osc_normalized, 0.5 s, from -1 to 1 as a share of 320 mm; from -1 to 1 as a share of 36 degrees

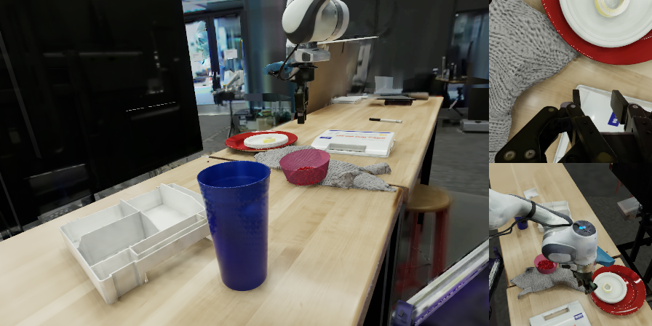R 585 -12 105, 4 -1 -100, 65 -76 4, 42. Camera -65 588 268, 82 -47 -32, -52 -85 -8

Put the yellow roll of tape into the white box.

[0.217, 0.114, -0.040, -0.006, 0.000, 0.254, -0.40]
